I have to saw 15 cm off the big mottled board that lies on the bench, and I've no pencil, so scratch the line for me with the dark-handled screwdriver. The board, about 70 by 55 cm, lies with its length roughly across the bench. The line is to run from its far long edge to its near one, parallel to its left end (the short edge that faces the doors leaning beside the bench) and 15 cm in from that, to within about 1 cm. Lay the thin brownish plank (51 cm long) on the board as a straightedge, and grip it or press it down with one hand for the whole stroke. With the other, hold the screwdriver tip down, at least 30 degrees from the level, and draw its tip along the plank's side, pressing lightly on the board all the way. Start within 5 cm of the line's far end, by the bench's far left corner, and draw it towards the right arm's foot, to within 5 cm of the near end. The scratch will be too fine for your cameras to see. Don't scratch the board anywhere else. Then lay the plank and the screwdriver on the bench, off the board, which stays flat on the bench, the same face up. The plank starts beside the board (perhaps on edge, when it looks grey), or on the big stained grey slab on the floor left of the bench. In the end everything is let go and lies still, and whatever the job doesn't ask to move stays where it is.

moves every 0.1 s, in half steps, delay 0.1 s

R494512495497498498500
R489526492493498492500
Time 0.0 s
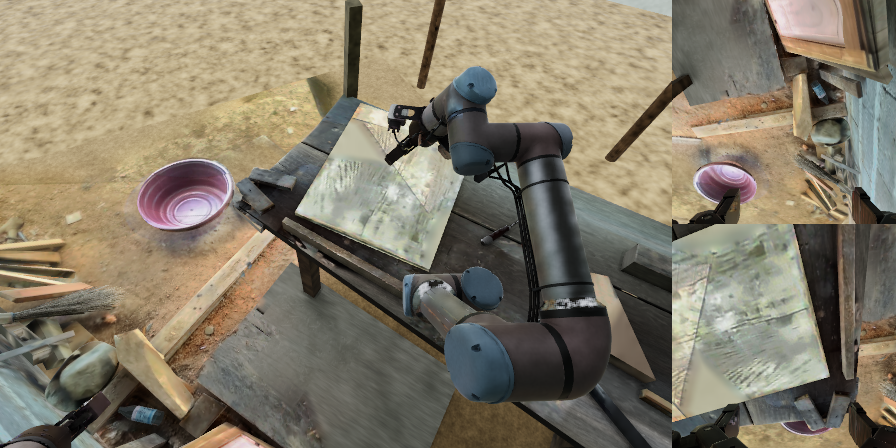C556 R539672422467589532430500429087 L388670262466586537428502430087

R474562478485494484500
R459594468476492475500
R444628454469488465492
R433652446462486457492
R428668440460486453488
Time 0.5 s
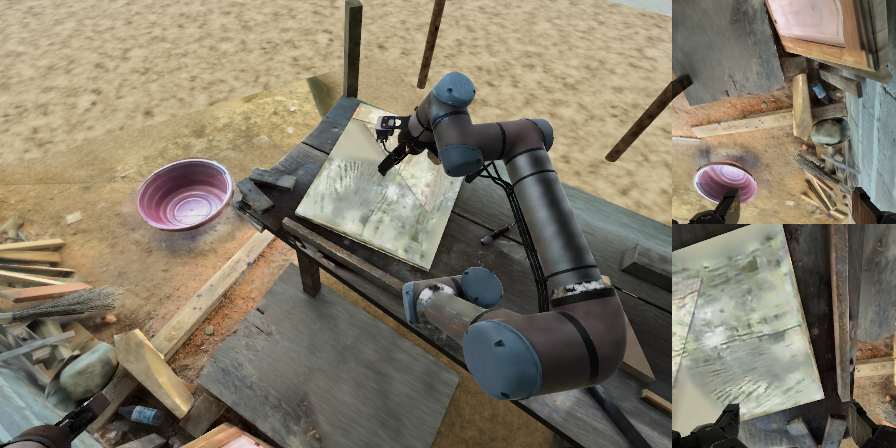C556 R534684418476595521433499426087 L388670262466586537428502430087

R423676436458484449488
R422680433459484448491
R421682432459484445492
R422682430460484443492
R422682430460484443492
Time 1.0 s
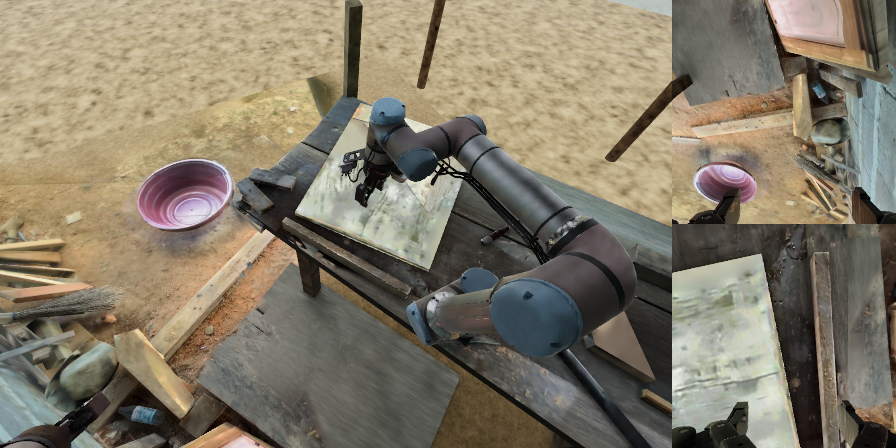C556 R522711408502600497439499421072 L388670262466586537428502430087

R426670436467486451494
R428662440474488458494
R436644445483490473500
R441630452490494483500
R453602463494496491500
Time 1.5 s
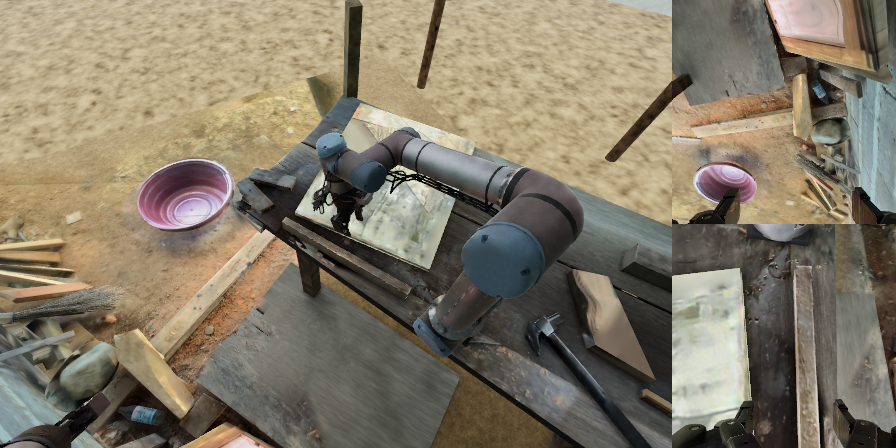C556 R511735399524596484444500417066 L388670262466586537428502430087

R464580468
R475552479
R485532487
R493518492
R495510496
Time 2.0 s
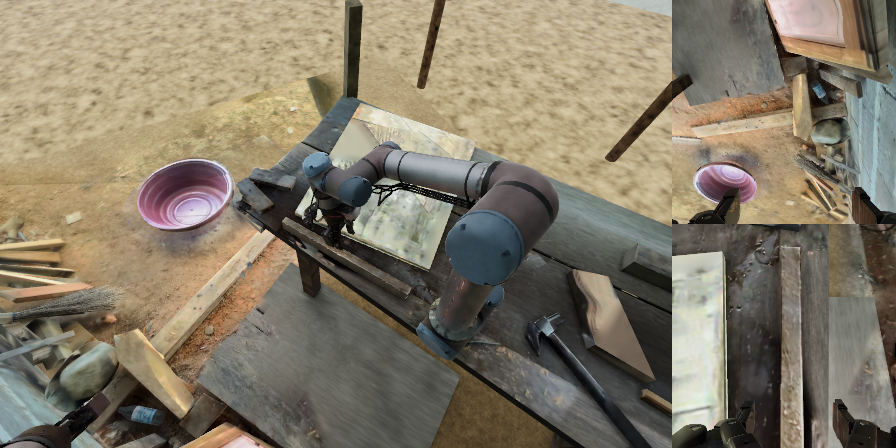C556 R507744396526595483445500417066 L388670262466586537428502430087

R498506499
R498502499
hold
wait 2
R500514500507500508500
R500528500511500515500
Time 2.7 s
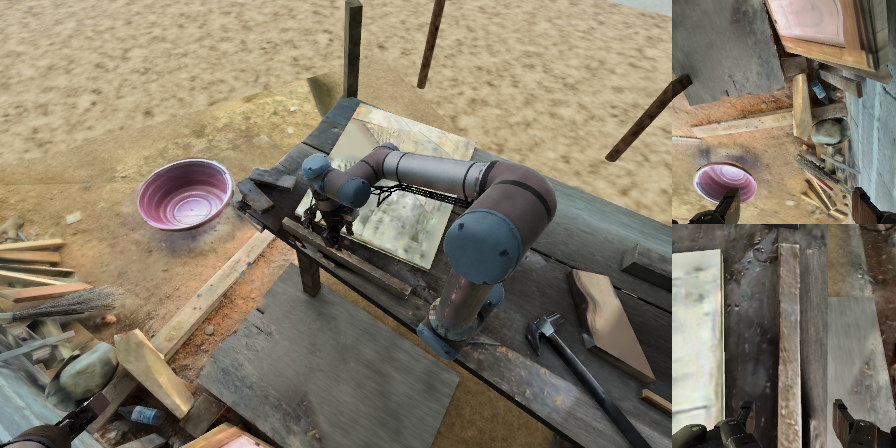C556 R506746396526595483445500417066 L388670262466586537428502430087

R500556500522500534500
R499580502533500549500
R500604503532500548500
R500618503528500540500
R502608501518500526500
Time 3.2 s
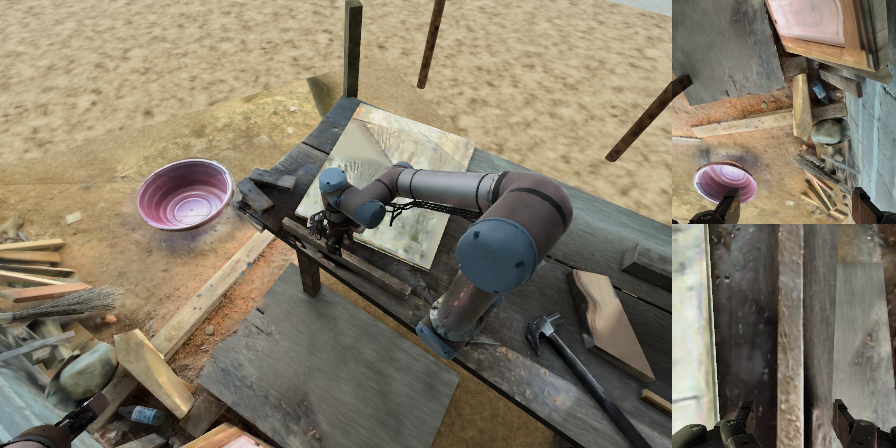C556 R506757396507600495445500417066 L388670262466586537428502430087

R502594501511500515500
R503574500506500509500
R503556500
R502536501
R502522501
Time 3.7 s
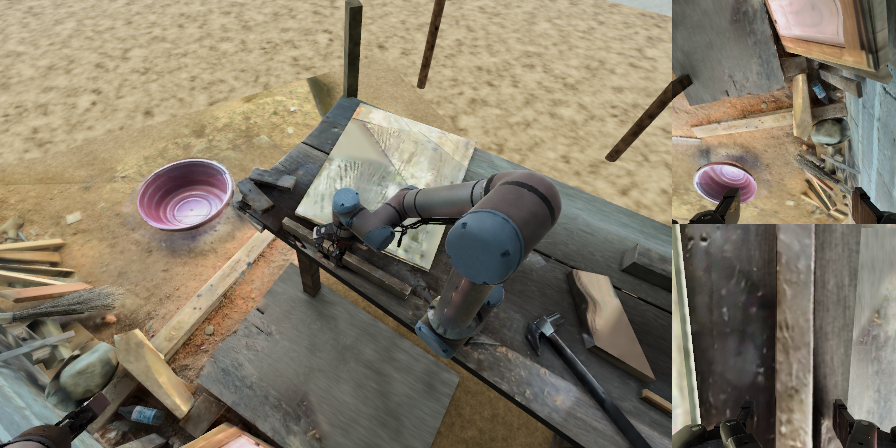C556 R506769396500600500445500417066 L388670262466586537428502430087

R502512501
R502506501
R502502501500500500460
R502502501500500500460
R500500500500500500460
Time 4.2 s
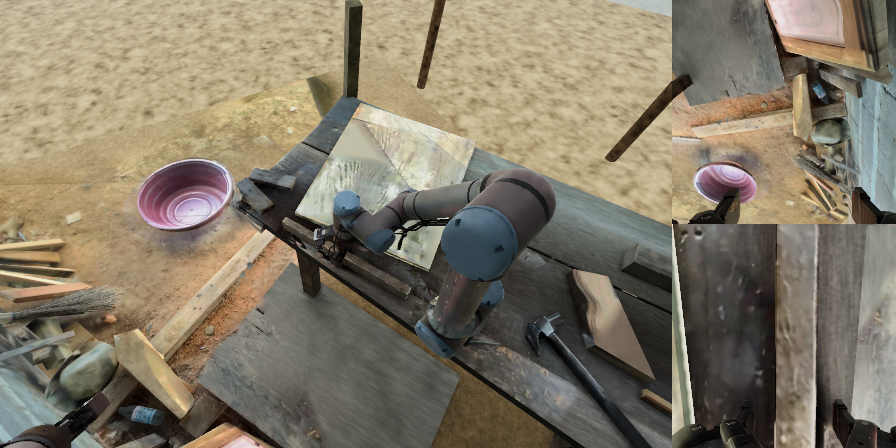C556 R506771396500600500445500417066 L388670262466586537428502430087

hold
R499500502500500500460
R500500500500500500463
R500500500500500500470
R500500500500500500470
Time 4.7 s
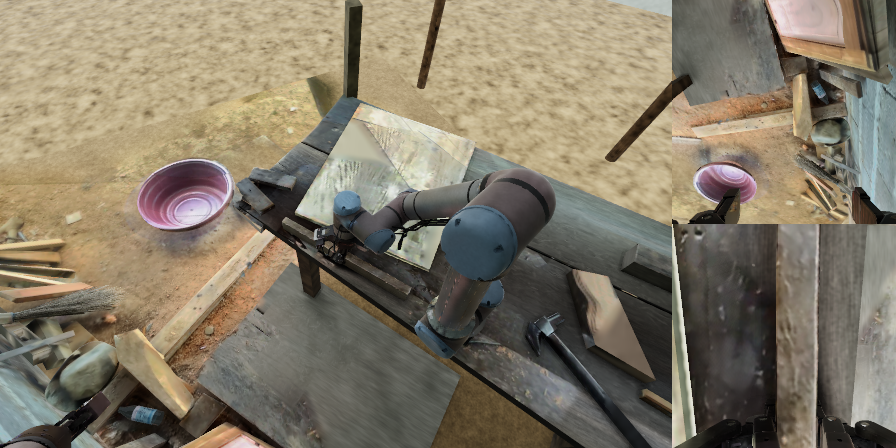C556 R506771396500600500445500417029 L388670262466586537428502430087

R500486500500500500470
R500470500
R500432500
R498398503
R507374518
R515360533500498500490
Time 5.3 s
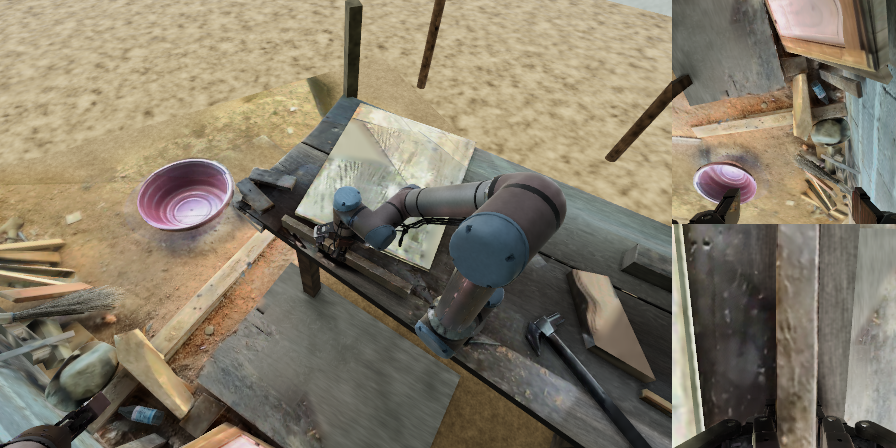C556 R507765396500600500445500417029 L388670262466586537428502430087

R539382576500494500490
R559408615500492500490
R577440648500490500490
R589466669500488500490
R595480681502488501490
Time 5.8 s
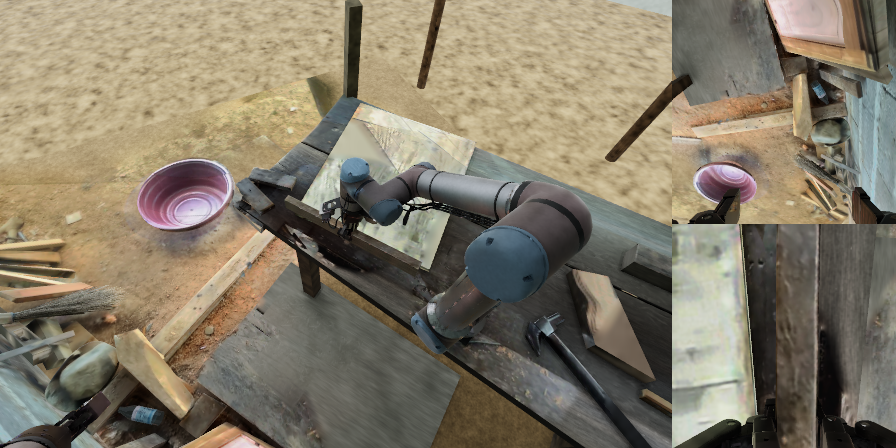C556 R513749408500600499447499415029 L388670262466586537428502430087

R599490687500486500490
R598500681500486500490
R594506673500488500490
R573532633500490500490
R552556598502494501490
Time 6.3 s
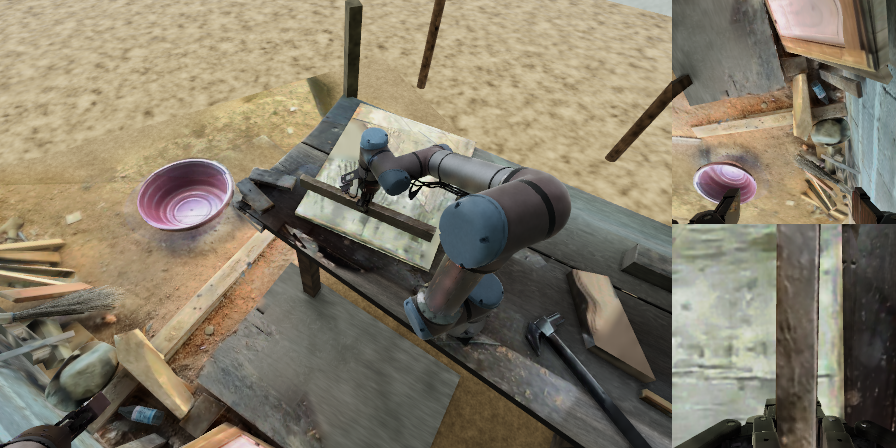C556 R527748435500600499453499412029 L388670262466586537428502430087

R532562561
R518560533
R511544515
R505528506
R502514504
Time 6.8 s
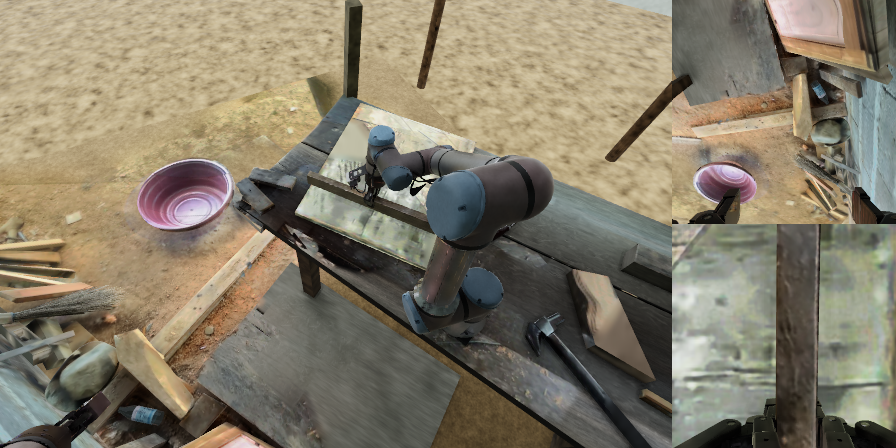C556 R532756445499600500455500411029 L388670262466586537428502430087

R500506503
R500502500
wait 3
R500514500
R499530502
R499542502
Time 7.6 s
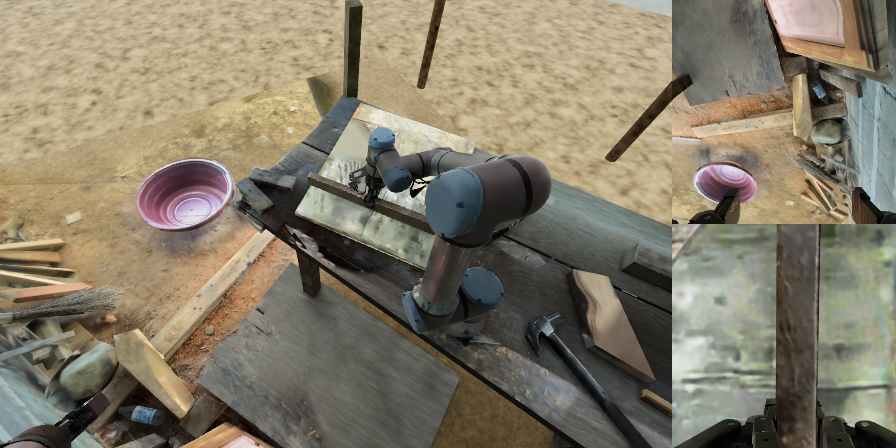C556 R532758445499600500455500411029 L388670262466586537428502430087

R499550502500500503490
R500546500
R500540500
R500528500502500501528
R500518500500500500528
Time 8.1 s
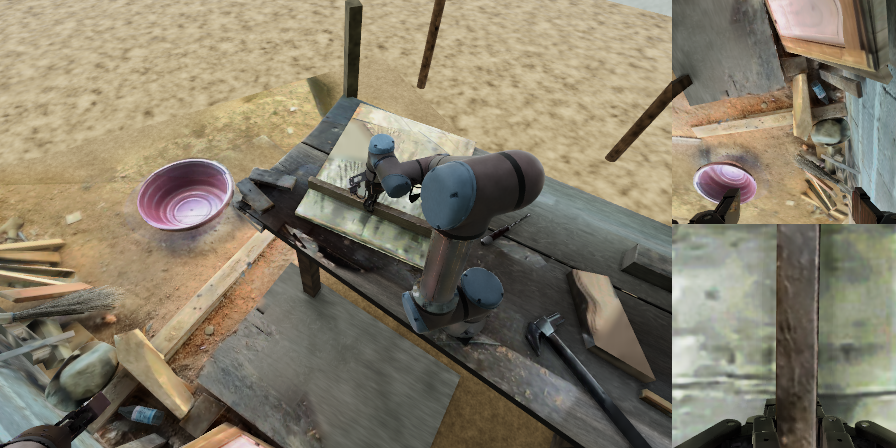C556 R532765445498600500455499411029 L388670262466586537428502430087

R500510500500500500528
R500506500500500500528
R500504500500500500522
R500502500500500500507
hold
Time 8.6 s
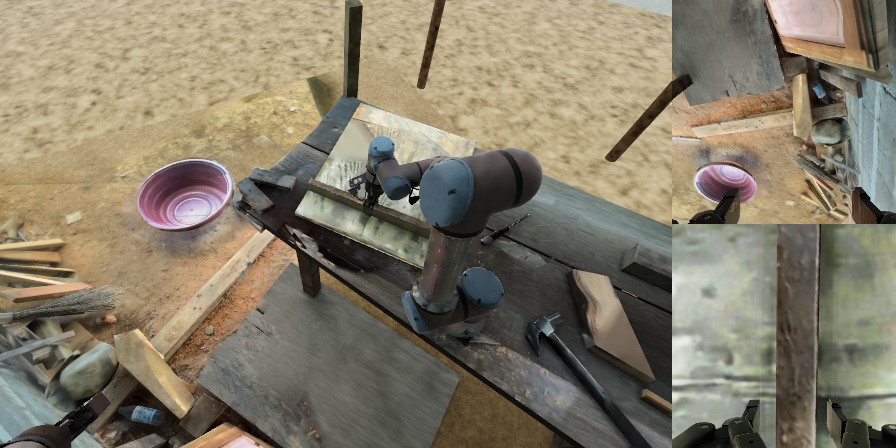C556 R532766445498600501455500411057 L388670262466586537428502430087

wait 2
R500486500 L509506514500504500500
R500470500 L520510530500508500500
R500428500 L540522564502514501494
R499390502 L559532593503522502494
R521364495501494498500 L579544625503528502489
R543350489500490497500 L596552647505534504489
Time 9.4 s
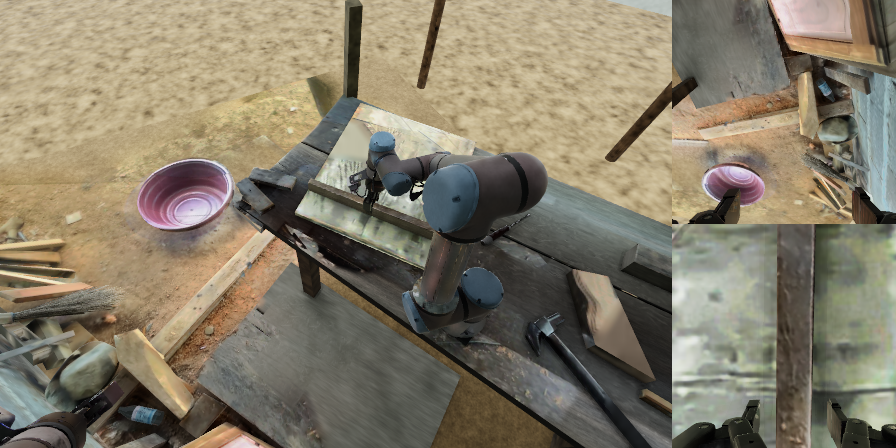C556 R532757445498600500455499411057 L393672270468586540424502435083

R591378477499476494500 L607558662505538504488
R632410468497462490500 L612562672505540504490
R667446459497452488500 L616564677505542504488
R687474451497446488500 L617564678505542504490
R699490448497442488500 L619566679505542504488
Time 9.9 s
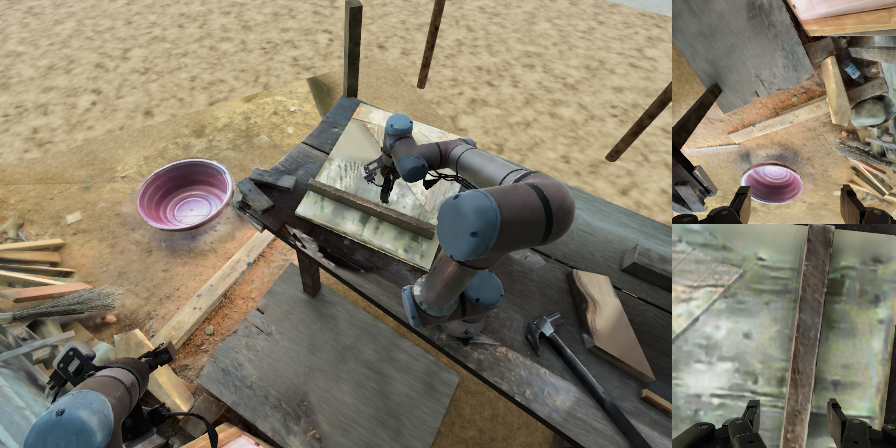C556 R546743442502600500468500405057 L407680293475584547413502450072

R702498447498442486500 L619566679505542504489
R705502447498440486500 L619566679503542502488
R706504445499440484500 L619566679503542502490
R706506445499440484500 L619566679503542502488
R705506447501442486500 L619566679506542502490
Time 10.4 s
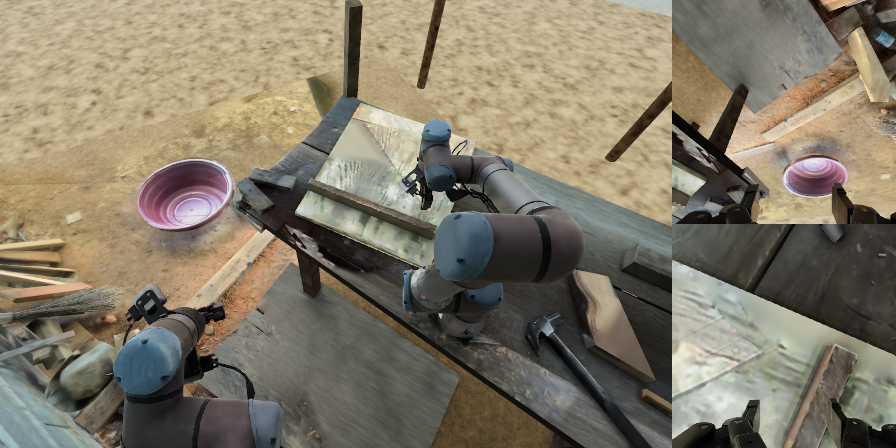C556 R580743434509600500501500400057 L427691323485583554404501472057

R705506447501442486500 L619564679506542502488
R705506447503442485500 L619564679506542502490
R705506447503442485500 L619564679507544500488
R706506445505442486500 L621564680507544500489
R698512450505444486500 L621564680507544500488
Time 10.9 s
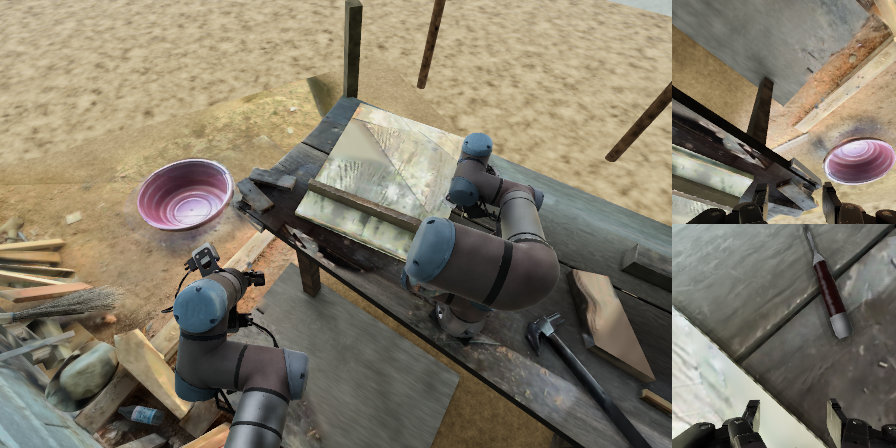C556 R611744426516599506532500405057 L444700350497581558400501494045

R690518451505446486500 L619564679506542499490
R661538457504460491500 L618566681506542499488
R633554464503474492500 L618566681506542499490
R597554472501486496500 L618566681506542499488
R569550481501494498500 L619566679506542499490
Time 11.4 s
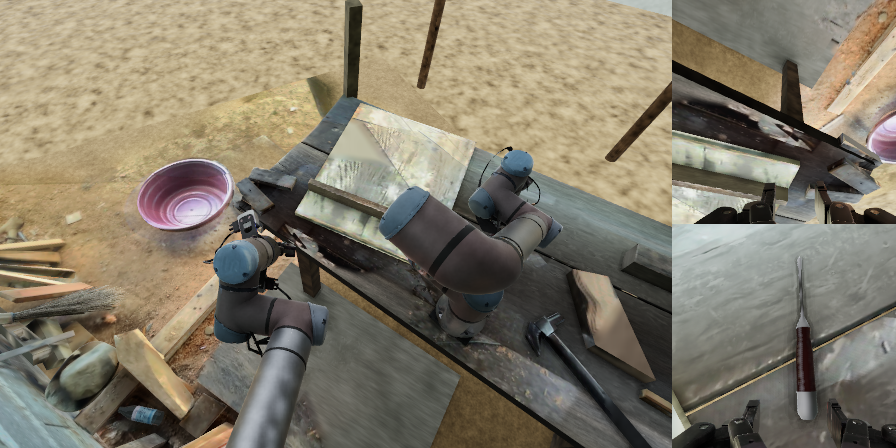C556 R635748420519598511551500414057 L460708374510580560401501514033

R544534488 L619566679506542499488
R525522493 L619566679506542499489
R512512497 L619566679506542499488
R506506499 L619566679506544499490
L617568678507544498488
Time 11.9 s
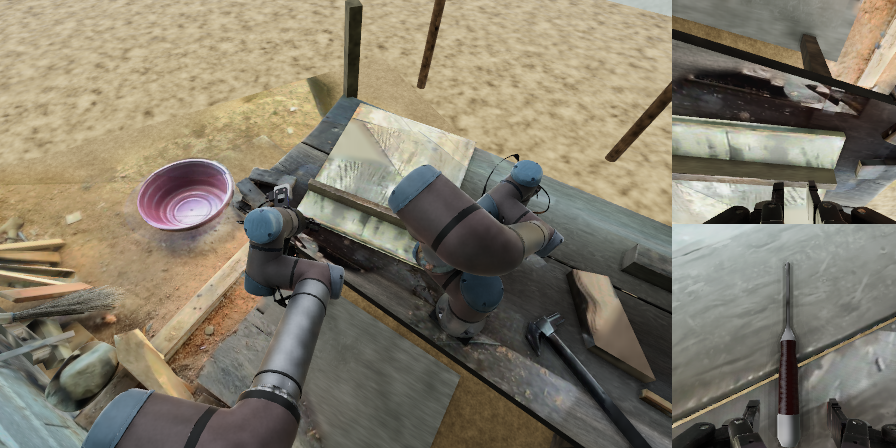C556 R641753419519597512552500415057 L480719404524577558407501538019

L617568678507544498490
L615568674507542498489
L613566670504540498490
L598558647504536498491
L585550627504530498493
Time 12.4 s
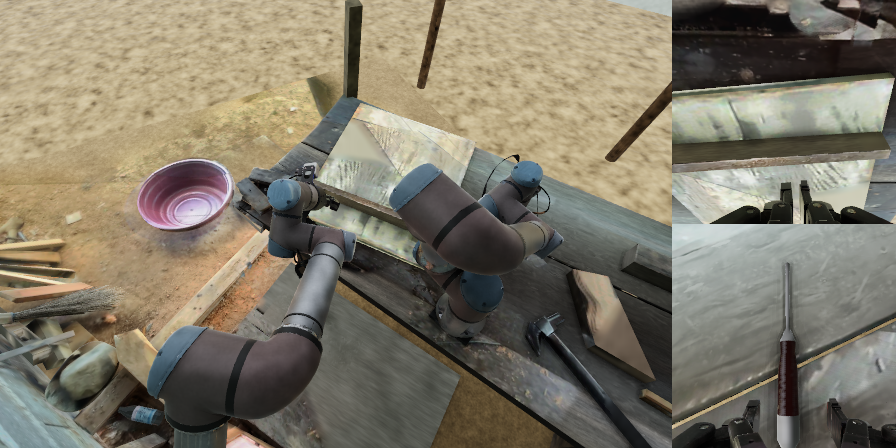C556 R642753419519597512552500415057 L496727428537576554417500556007

L567540599501524498494
L554534579501520498500
L537524552501514498500
L524516532500508500500
L513510517
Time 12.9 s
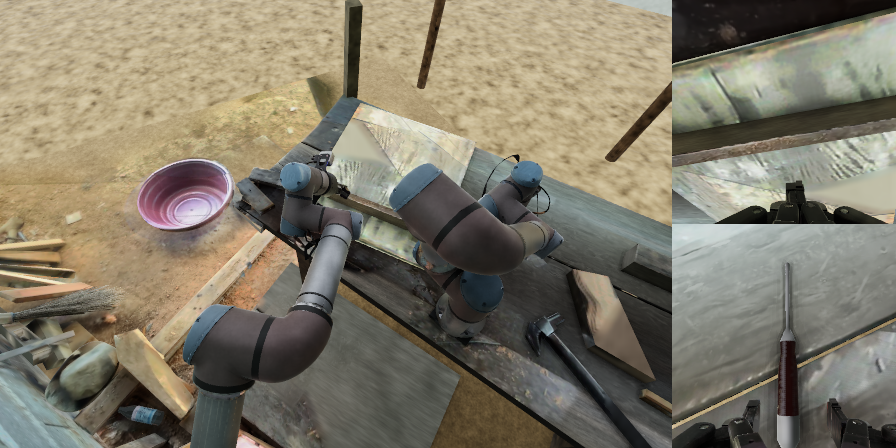C556 R642753419519597512552500415057 L505733443544574550424500565000

L507508508
L505506504
L503504502
L502504501
hold
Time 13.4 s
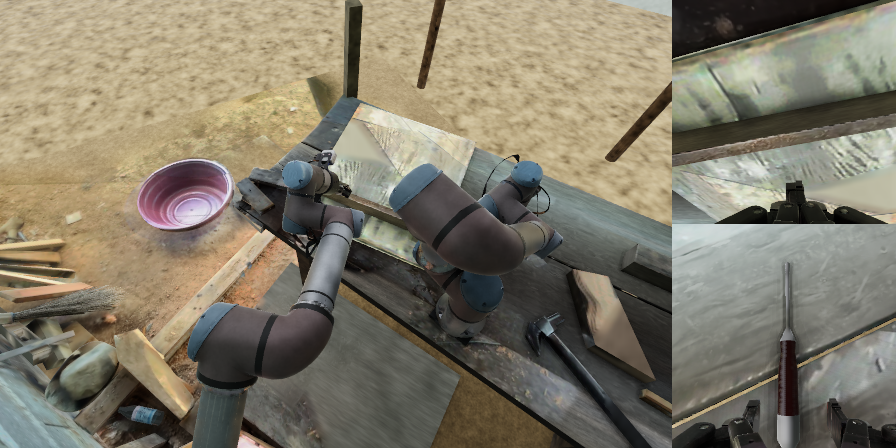C556 R642753419519597512552500415057 L507734445544575550425500566000

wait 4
R505512504 L504510505
R511524508 L509522512
R523554517500498500500 L521548523
R531580525 L531568535
R531594525 L538584543
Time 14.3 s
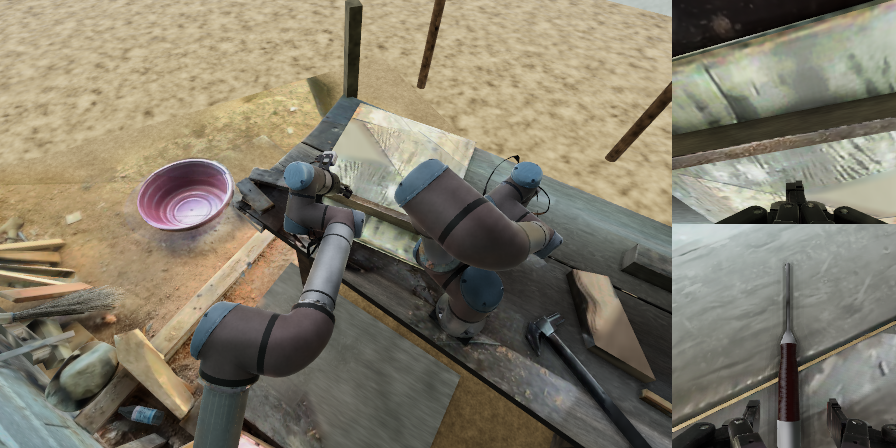C556 R643757420519597512553500415057 L508738446544575550425500566000

R531602522 L542594548
R523588517 L537590544501500498500
R516572512 L530584540
R510554507 L522570531
R506540505 L517560525
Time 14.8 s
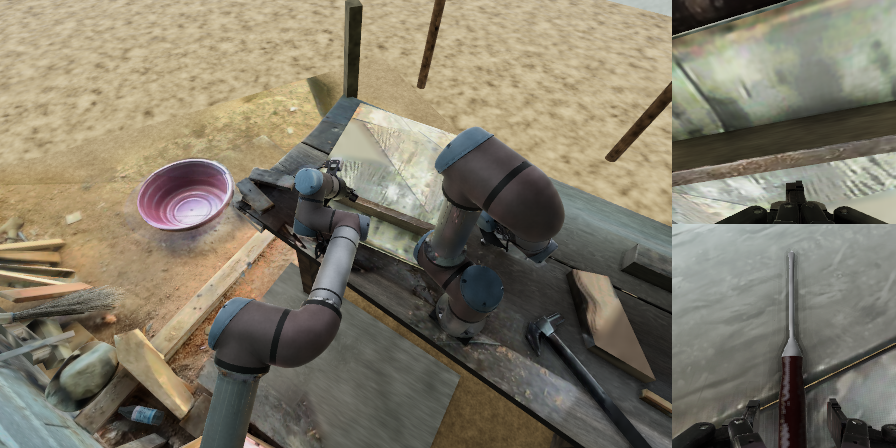C556 R647770423519597512553500415057 L513751453544575550425500566000

R503528502 L511548515
R502518501 L506538509
R500510500500498500460 L504530505
R500506500500498500460 L502526501
R500504500500498500460 L502518501
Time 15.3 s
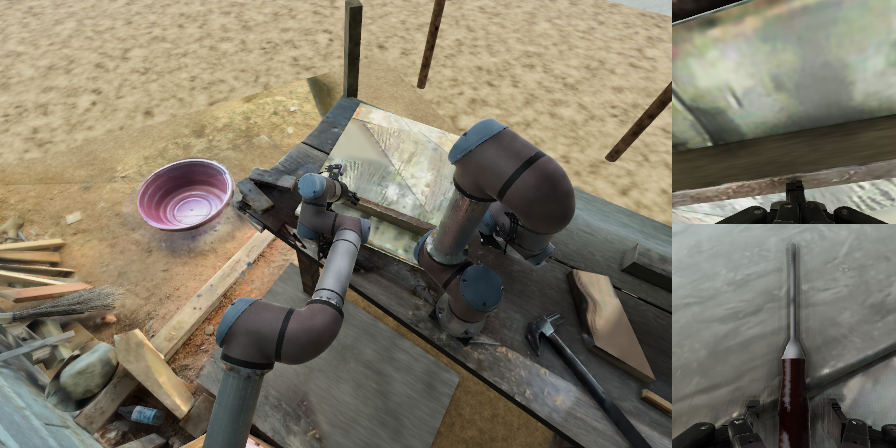C556 R648773423519597512553500415057 L515757454545574550425500566000

L500512500
R500502500500500500460 L501512498
R500500500500500500472 L500512497
R500500500500500500476 L500512497
R498500499500500500476 L500512497
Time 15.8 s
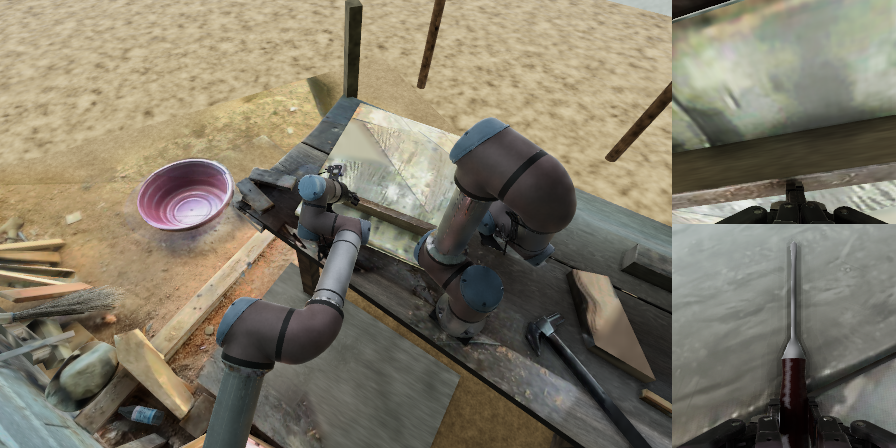C556 R648773423519597512554500416024 L515757455545574551425500566000

R498500499500500500476 L500512497
L500512497
L500512497
L500512497
L500512497
L500512497
L500512497
R498484499 L500512497
R498468499 L500512497
R500426500 L500512497
R503388502 L500512497
R503354502 L500512497
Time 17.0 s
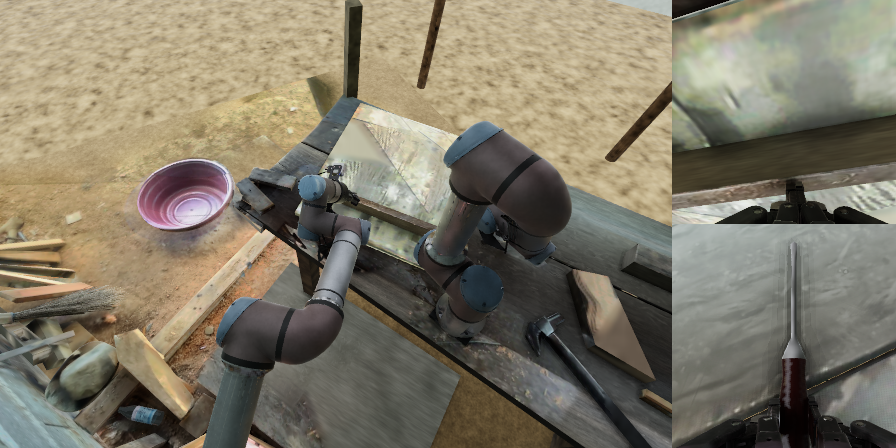C556 R648769423518598512554500416024 L515757455545574551425500566000

R502330501 L500512497
R481322509500498503490 L500512497
R461322516500496507490 L500512497
R416348533498484526490 L500512497
R380376546497472545490 L500512497
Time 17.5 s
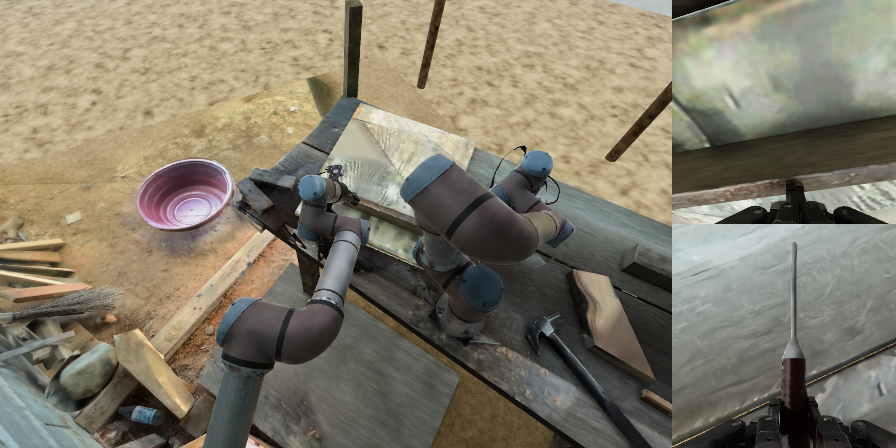C556 R645744425516598512555501416024 L515757455545574551425500566000

R346410558495464561490 L500512497
R324436567492458568490 L500512497
R312452573488456573490 L500512497
R307464574486456574490 L500512497
R306468576481456573490 L500512497
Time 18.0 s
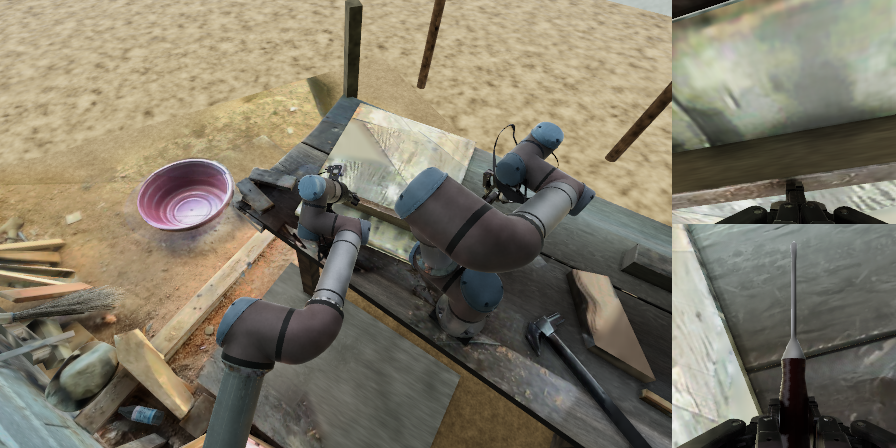C556 R621733434481598508567519429024 L515757455545574551425500566000

R304470574477456572490 L500512497
R304470574474456570490 L500512497
R304470574469456569490 L500512497
R304470574466454567490 L500512497
R306472576464454566490 L500512497
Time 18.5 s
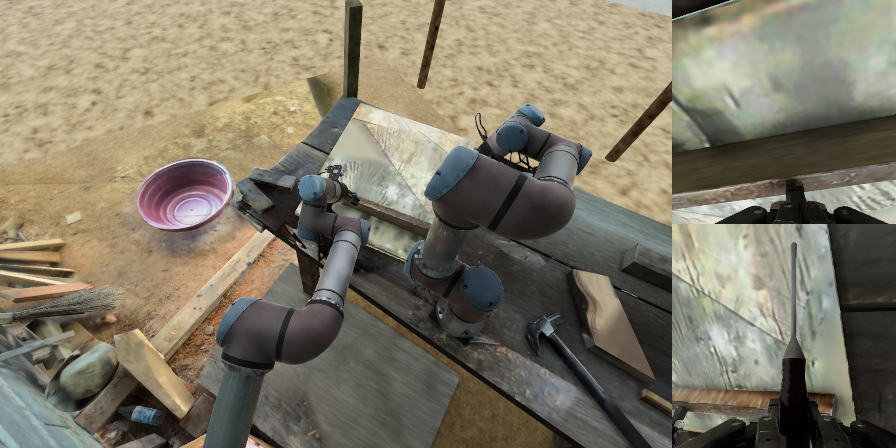C556 R592729446447584487572537441024 L515757455545574551425500566000

R306472576461454563490 L500512497
R306472576458456564490 L500512497
R306472576453456560490 L500512497
R306472576452456559490 L500512497
R306472576448456554490 L500512497
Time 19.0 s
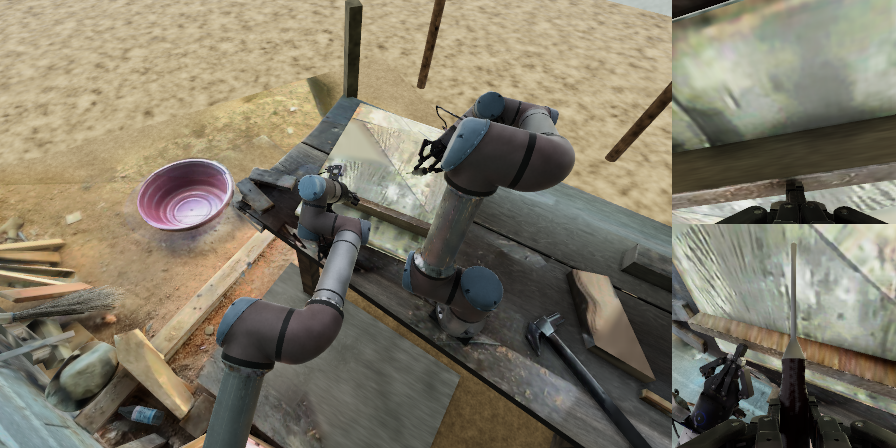C556 R565726456430559460571549449024 L515757455545574551425500566000

R307474574447456553490 L500512497
R307474574443454550490 L500512497
R307474574441454546490 L500512497
R315478570441456543490 L500512497
R323484566442458539490 L500512497
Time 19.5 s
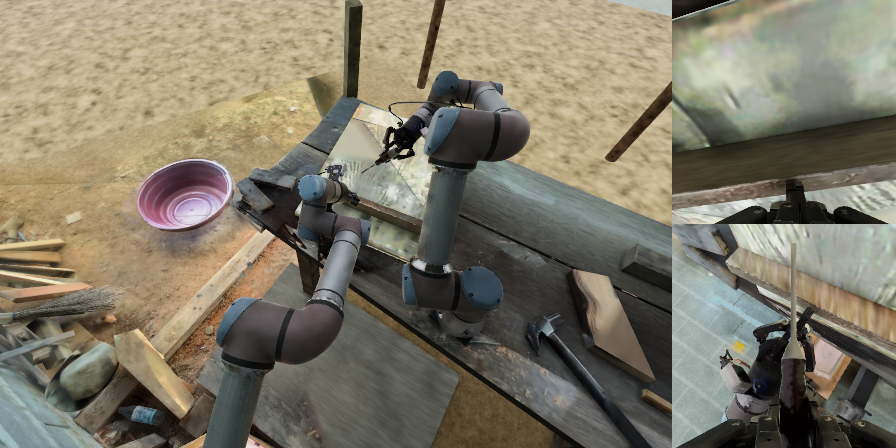C556 R534721469433520429569554451024 L515757455545574551425500566000

R341504554454468528490 L500512497
R357520546466478520490 L500512497
R375540535479486512490 L500512497
R388554527488492506490 L500512497
R411552519495496504490 L500512497
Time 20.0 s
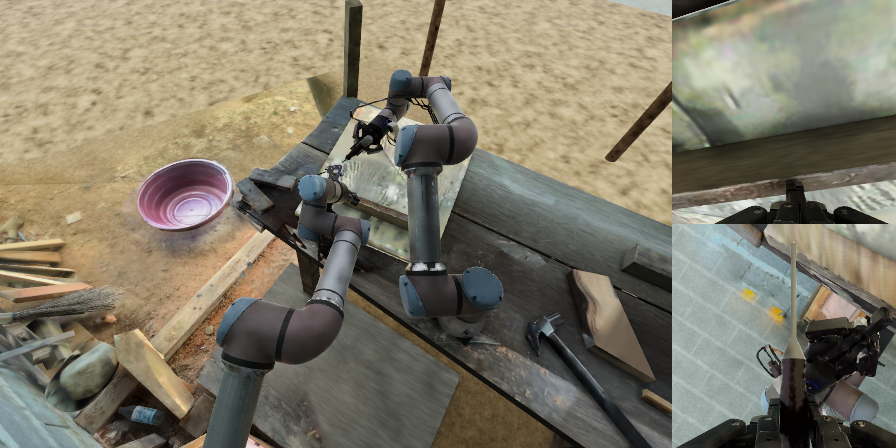C556 R512723477442497418569553450024 L515757455545574551425500566000

R432546515 L500512497
R454532508 L500512497
R472518504 L500512497
R484510501 L500512497
R493504500 L500512497
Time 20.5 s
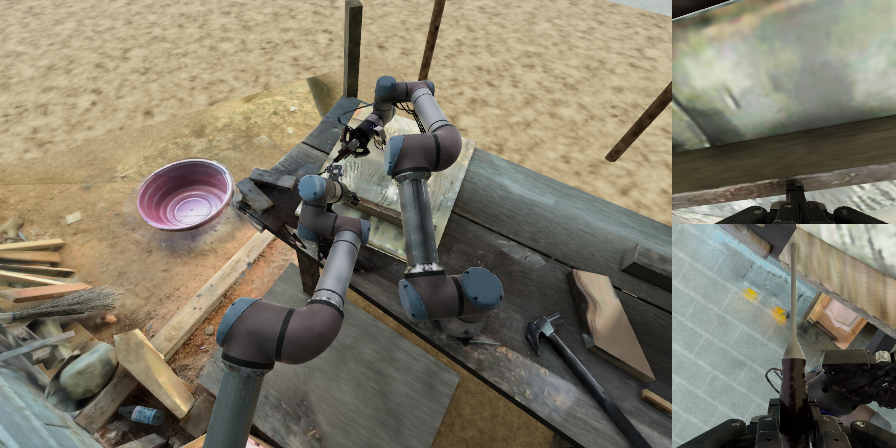C556 R504729478443496418569553450024 L515757455545574551425500566000

R496500499 L500512497
L500512497
L500512497
L500512497
L500512497
L500512497
L500512497
L500512497
L500512497
R499510494 L500512497
R495518486 L500512497
R491528478497500500490 L500512497
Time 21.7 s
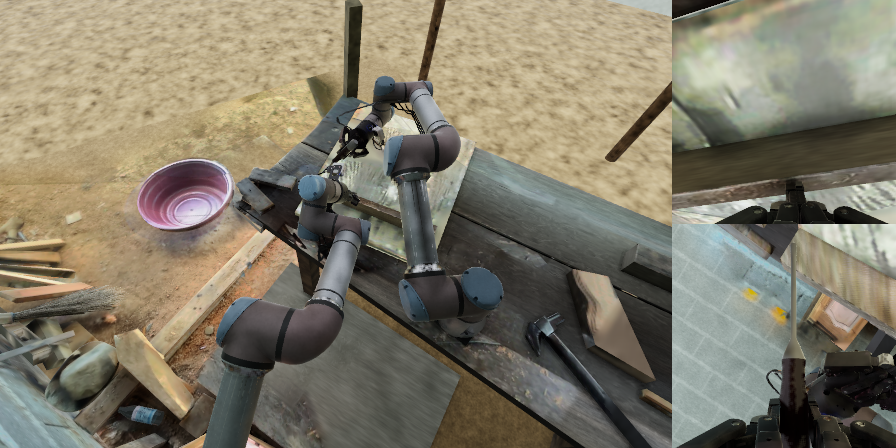C556 R503729478443496418569553450024 L515757455545574551425500566000

R489532472 L500512497
R489530472 L500512497
R490528473 L500512497
R496526475 L500512497
R502522477 L500512497
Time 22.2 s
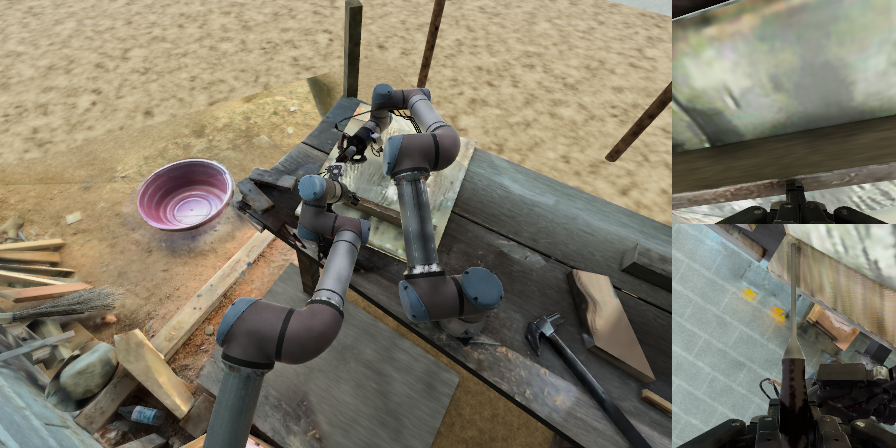C556 R502735474443495418569552449024 L515757455545574551425500566000

R510520480 L500512497
R514520481 L500512497
R517522483 L500512497
R518522486 L500512497
R513516489 L500512497
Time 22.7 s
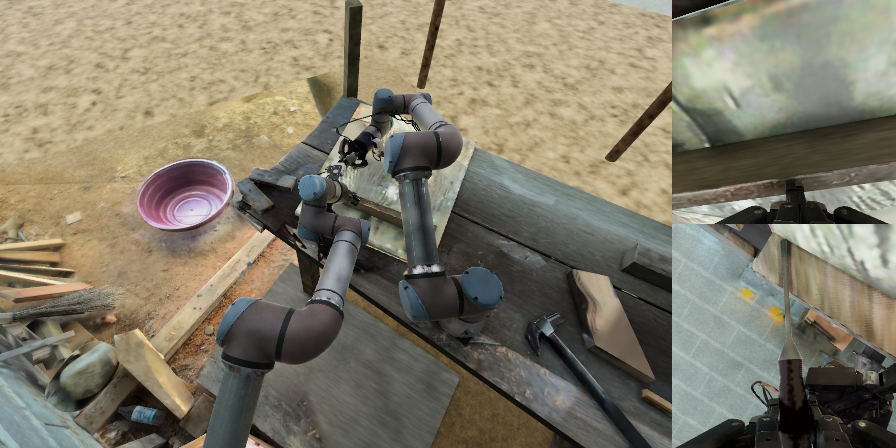C556 R504737471443495418569552449025 L515757455545574551425500566000

R508512493 L500512497
R505508496 L500512497
R501506498 L500512497
R501504498 L500512497
L500512497
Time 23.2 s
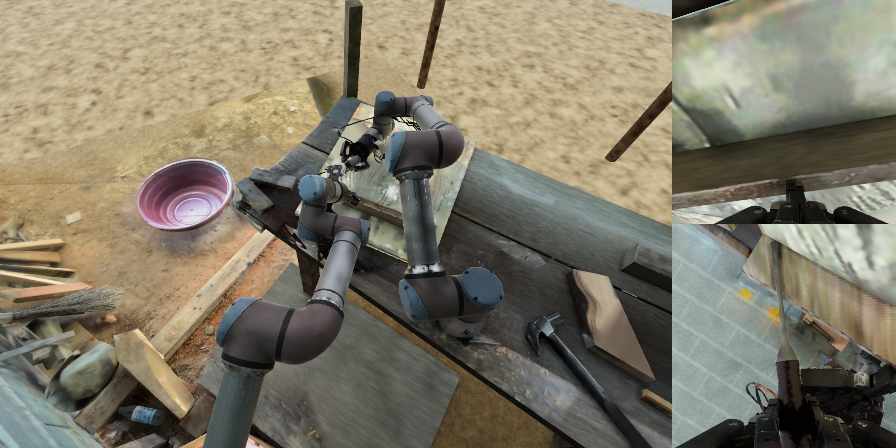C556 R505738470443495418569552449026 L515757455545574551425500566000

L500512497
L500512497
L500512497
L500512497
L500512497
L500512497
L500512497
R508502496 L500512497
R518502493 L500512497
R533502485 L500512497
R547502477 L500512497
R565500469 L500512497
R577500462 L500512497
